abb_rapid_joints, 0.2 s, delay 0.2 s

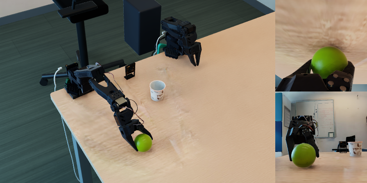R joints -3 57 -49 44 92, 370 22 27, 61 2 -79, -4 100 0, 56. Camera 1017 -431 998, -61 42 -68, 56 83 0
MoveAbsJ [-2.5,57.0,-49.1,43.5,92.4], vmax, fine, tool0;
g_MoveTo 56.3;

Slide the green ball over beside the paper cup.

MoveAbsJ [-2.7,53.3,-48.6,46.5,92.3], vmax, fine, tool0;
g_MoveTo 47.9;
